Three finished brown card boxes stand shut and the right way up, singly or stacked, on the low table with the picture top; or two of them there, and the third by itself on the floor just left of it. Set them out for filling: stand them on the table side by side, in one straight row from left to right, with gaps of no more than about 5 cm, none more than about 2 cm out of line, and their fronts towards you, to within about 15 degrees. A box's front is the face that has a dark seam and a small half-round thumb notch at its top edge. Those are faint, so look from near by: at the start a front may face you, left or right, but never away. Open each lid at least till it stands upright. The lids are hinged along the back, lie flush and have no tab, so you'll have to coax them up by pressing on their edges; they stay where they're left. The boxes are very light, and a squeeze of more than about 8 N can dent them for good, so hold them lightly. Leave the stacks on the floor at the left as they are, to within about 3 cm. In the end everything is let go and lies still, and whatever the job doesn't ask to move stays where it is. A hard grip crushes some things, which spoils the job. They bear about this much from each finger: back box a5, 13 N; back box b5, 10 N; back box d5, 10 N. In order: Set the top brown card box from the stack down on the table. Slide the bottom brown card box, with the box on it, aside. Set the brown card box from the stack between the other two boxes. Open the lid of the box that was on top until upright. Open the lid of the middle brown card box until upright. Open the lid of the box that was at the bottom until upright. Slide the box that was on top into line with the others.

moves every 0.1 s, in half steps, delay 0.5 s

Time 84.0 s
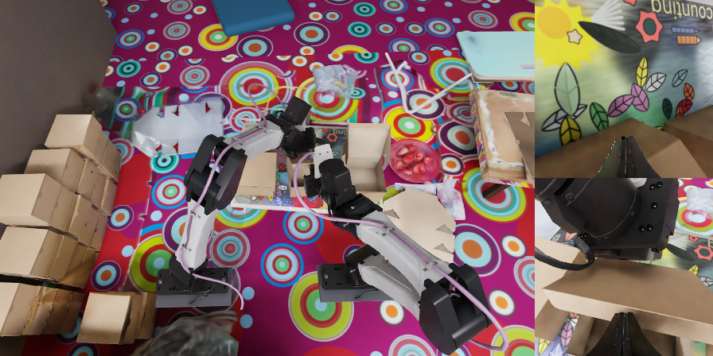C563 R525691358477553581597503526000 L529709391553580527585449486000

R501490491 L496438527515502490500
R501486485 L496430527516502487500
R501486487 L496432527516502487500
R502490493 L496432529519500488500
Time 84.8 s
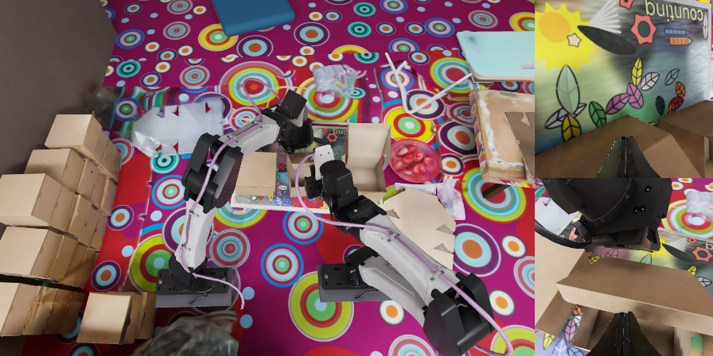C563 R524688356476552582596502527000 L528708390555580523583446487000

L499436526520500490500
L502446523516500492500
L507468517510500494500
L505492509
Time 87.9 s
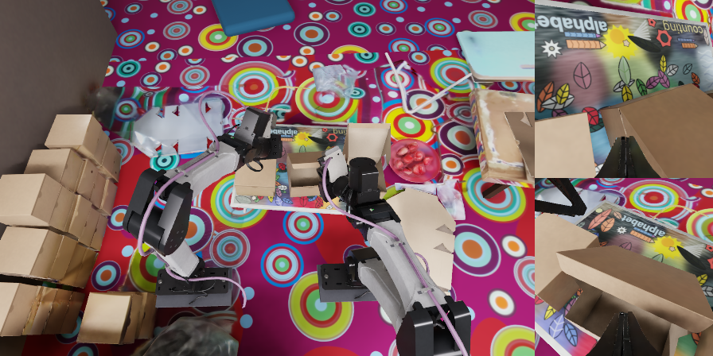C563 R528690354455552573586502551000 L502693378550572549587455477000

R501534474503464503500 L489482444525494510500
R500534472504462505500 L497484443530492510500
R501534476504464505500 L512496437533492513500
R498530477504466505500 L522496446537490511500
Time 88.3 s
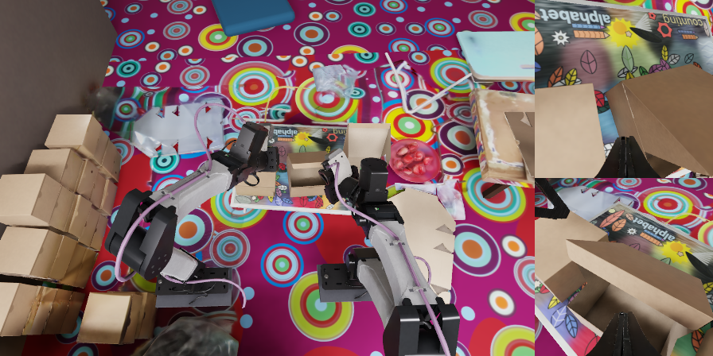C563 R531692353448549570580501560000 L499693367547570554588461474000

R491520482507472506500 L539500468540488508500
R491512488508478505500 L544504481543486507500
R491508493508484505500 L547510495540484504500
R492506497507488506500 L540514504535484501500
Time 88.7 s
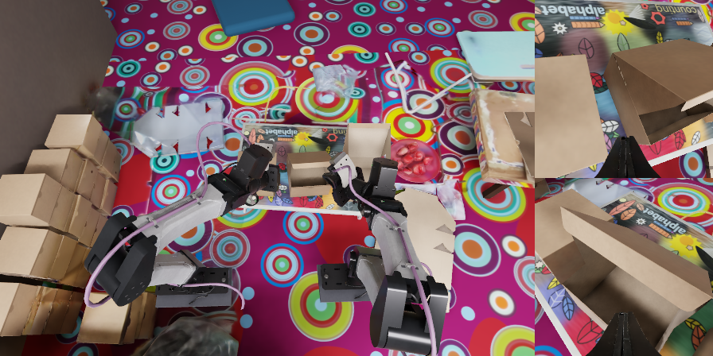C563 R535699352439551561572503570000 L502693352544566560589473465000

R494504496507490506500 L532508511529484497500
R493502494507492506500 L520496514523484493500
R493502492504494505500 L517494517516486492500
R492504490504494505500 L514498518512488493500
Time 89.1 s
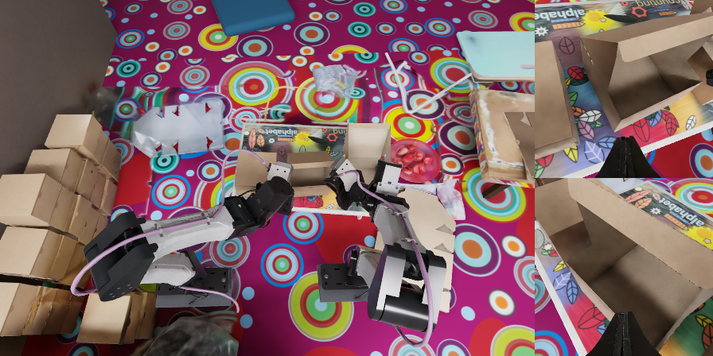C563 R535702351434551556566503575000 L510697345542560568590484458000

R491508488502494506500 L511502517509490495500
R492512486500496506500 L512500515506492493500
R491514482498496507500 L514496514506494493500
R490516480498496507500 L516496513506494493500
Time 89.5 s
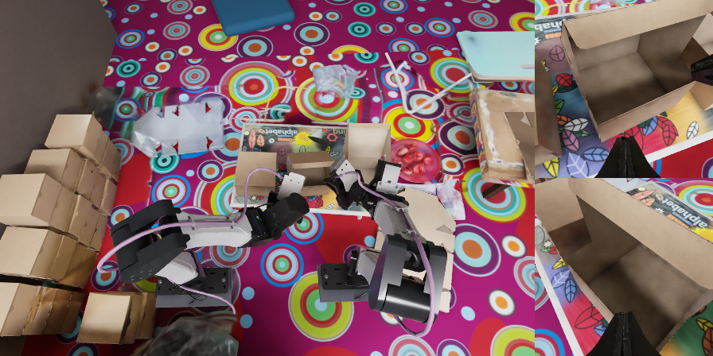C563 R535703352434550556565501576000 L516700345540553575591490459000

R488516481498496507500 L516496513506494493500
R489516483498496507500 L516494513506494493500
R491514482497496508500 L511488513506494493500
R491512482497496508500 L509484512507494495500
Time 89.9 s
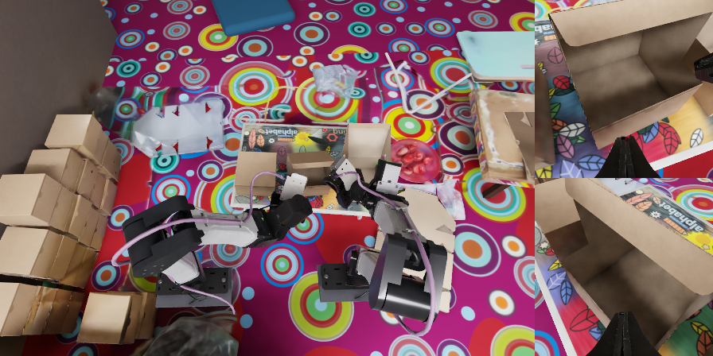C563 R535703352434549557565499576000 L517703347539552576591490461000

R491512482497496508500 L506484510505494496500
R491512482497496508500 L504486509505494496500
R491512482495496508500 L503488507505494496500
R492510484496496506500 L500490506504494499500
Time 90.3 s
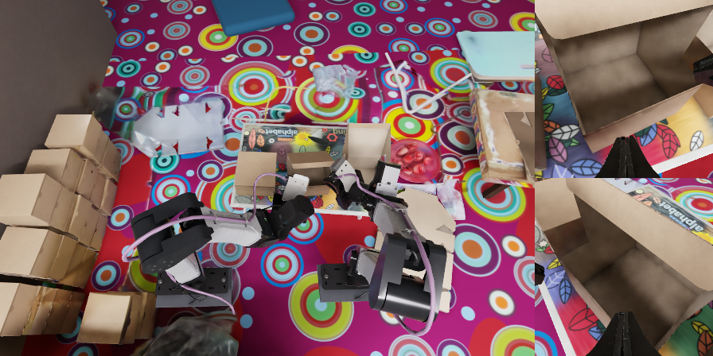C563 R535703352434548557565498576000 L519705347539552576591489461000

R494504490498496505500 L500490506504494499500
R497502493 L501492504
R499500496
hold
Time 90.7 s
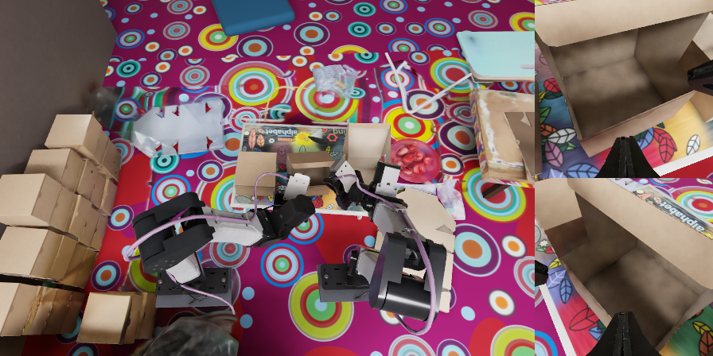C563 R534704351433548556564500577000 L519704348539551577591489461000

hold
hold
hold
hold
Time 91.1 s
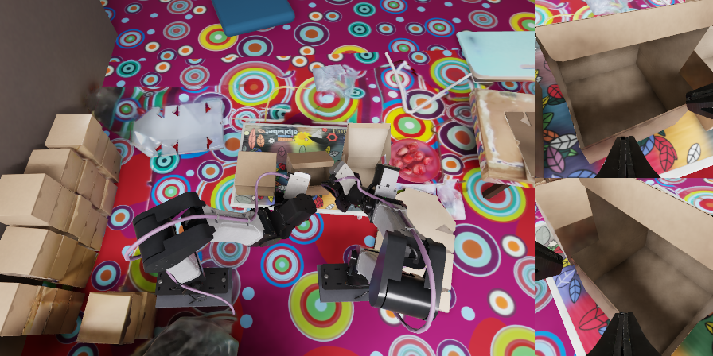C563 R534704350431547555563502578000 L519702349538549579592489463000

hold
hold
hold
R499502503500504500500 L503506514500504500500
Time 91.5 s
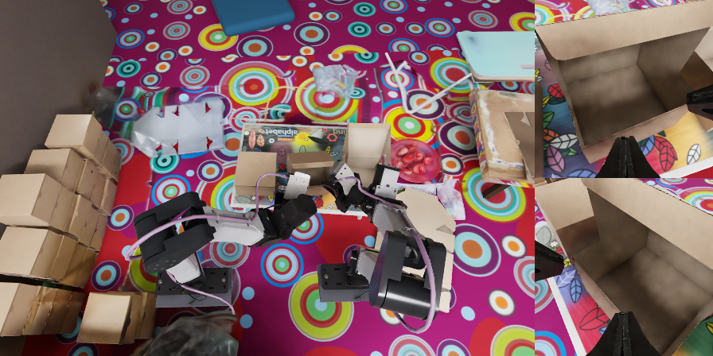C563 R533704350431547555563502578000 L519702349537549579592489463000

R498502505 L509512529500508500500
R496502506502508499500 L515514539500510500500
R496498512503510497500 L519508548501512497500
R497498514503510497500 L525496548503512497500
R498496518505512496500 L527490547504512494500
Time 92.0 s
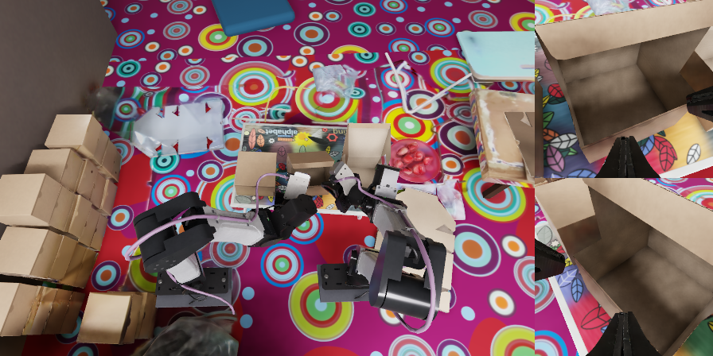C563 R533705350431547555563503578000 L519703349537549579592489463000

R502496516505510496500 L523490532504510494500
R503496514505508496500 L516492519503508497500
R506492515506508498500 L511494513503508497500
R505492513506506498500 L509496512503506497500
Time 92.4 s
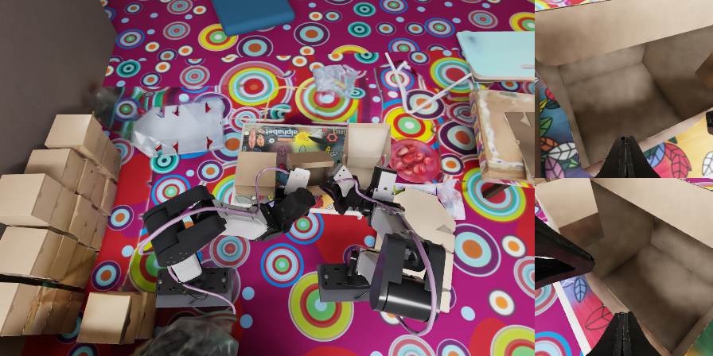C563 R532706349431547555564504576000 L520707355538551577592490462000

R504494511504504499500 L504502511503504497500
R504494509505504496500 L505510509
R503494507 L505514507
R502496506 L502516506
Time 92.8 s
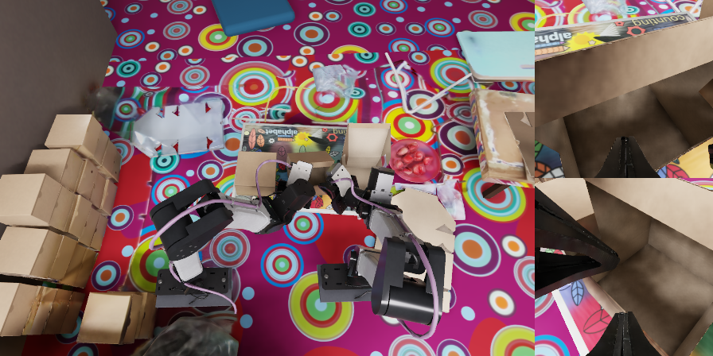C563 R532706350433547557566504575000 L522706359540550577591489460000

R501498504 L501508504
L499510503
L497514499
L497522497
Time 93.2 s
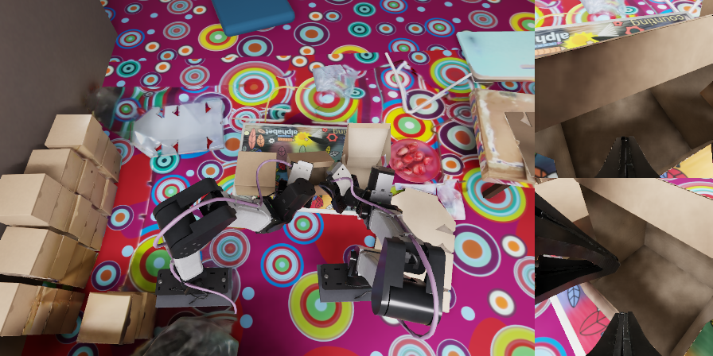C563 R532705351434547559568502574000 L523708359540550577591489460000

L494524496
L493524494500504504500
L489524494498504505500
L488524492497504508500
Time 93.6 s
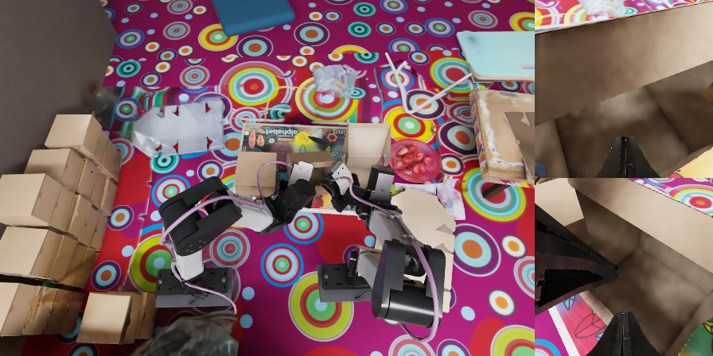C563 R533705351435547560568501573000 L524709360541548577591487460000

L488524492497504508500
L488524492497504508500
L486524492497504508500
L488524492497504508500
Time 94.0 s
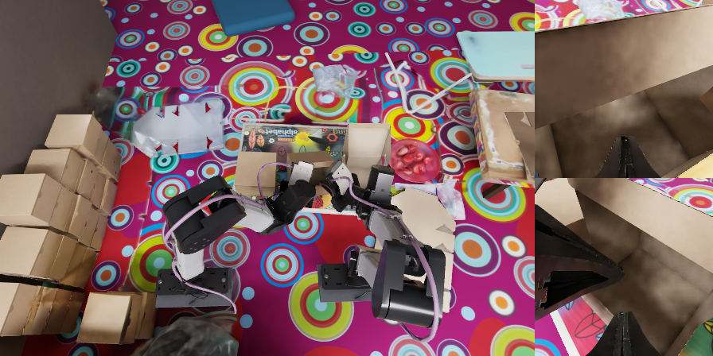C563 R533705351435547560568501573000 L524709360542546578590486460000

L488524492495504508500
L489524494495502508500
L489524494495502508500
L488524496495500508500
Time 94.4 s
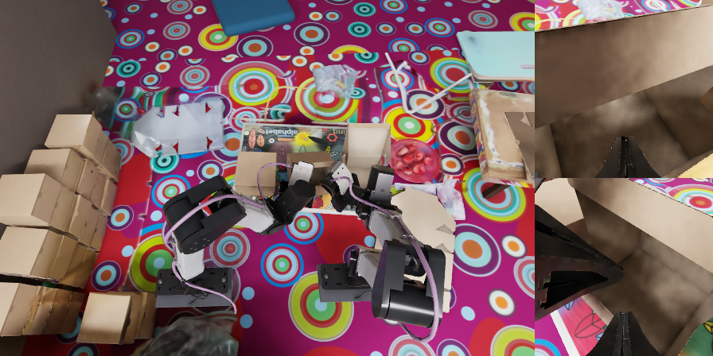C563 R532705351435547560568501573000 L524709360543546578590486459000

L488522496495500508500
L488522496495500508500
L490520495494500507500
L490520495494500507500
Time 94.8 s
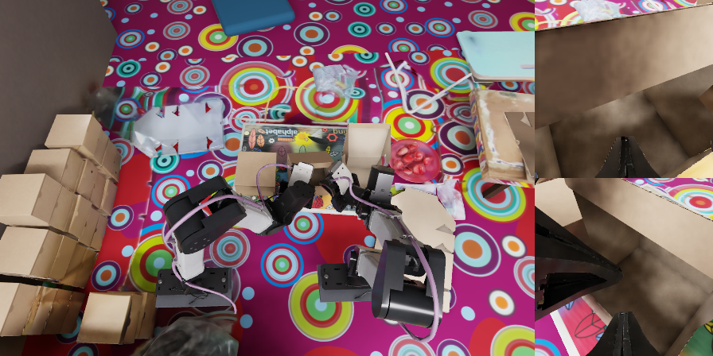C563 R532705351435547560568501573000 L524709360544545578590486458000

L490518495494500507500
L490518495496500506500
L490518495496500506500
L492518495496500506500
